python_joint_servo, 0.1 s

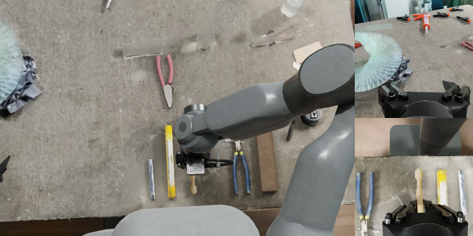R joints 45 68 -113 119 2 3 -44, 236 -81 87, -17 0 -98, 0 100 0, 15. L joints 97 -67 -88 -116 -7 29 71, 298 442 215, 74 -32 -59, -40 -92 0, 89. Camera 112 -31 1311, 22 -1 -97, -6 -100 0
right.servo_j([0.778, 1.190, -1.965, 2.080, 0.042, 0.048, -0.768])
right.gripper.move(0.015)
left.servo_j([1.701, -1.168, -1.527, -2.023, -0.116, 0.510, 1.238])
left.gripper.move(0.089)

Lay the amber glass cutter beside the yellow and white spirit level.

right.servo_j([0.707, 1.216, -1.987, 2.031, -0.002, 0.029, -0.731])
right.gripper.move(0.000)
